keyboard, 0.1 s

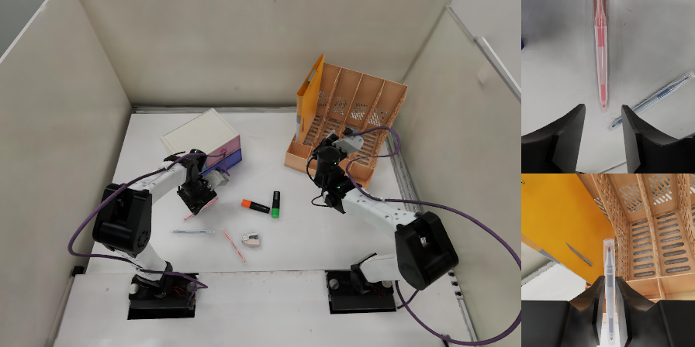R 226 734 577, 30 11 95, 85 42 -32, 10. L -221 916 426, 9 99 6, 62 0 -78, 41. Camera 969, 1 85 52, 100 -1 0

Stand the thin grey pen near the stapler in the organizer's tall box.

R> a9 f8 w17 e1 l1 x10
